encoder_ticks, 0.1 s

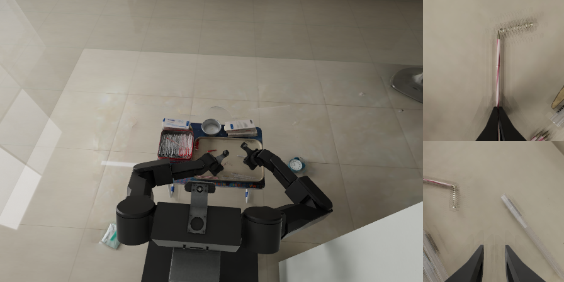R joints -36 47 53 -91 -54 18 53, 445 -205 46, 31 39 -87, 79 -61 0, 21. L joints 45 -14 -79 90 47 25 -69, 402 -49 13, 22 -24 -94, -74 -67 0, 1. Camera -180 -43 1248, 52 2 -85, 7 -100 1
1642,2577,2651,1012,1439,2248,2653,21,2560,1894,1148,3074,2582,2334,1260,1

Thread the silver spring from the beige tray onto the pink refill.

1642,2577,2651,1012,1439,2248,2653,22,2600,1860,1162,3106,2621,2248,1248,0
